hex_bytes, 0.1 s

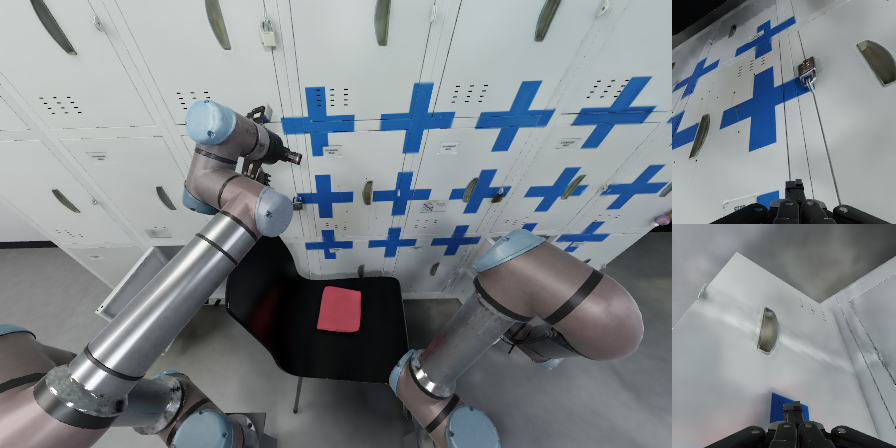R 620 929 533, 39 78 49, -79 2 61, 0. L -127 416 637, 31 67 67, -88 -7 47, 0. Camera 982, -2 73 68, 100 2 0

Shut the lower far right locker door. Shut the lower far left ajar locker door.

800800800800800800FF187B87B78D80381980CFFF
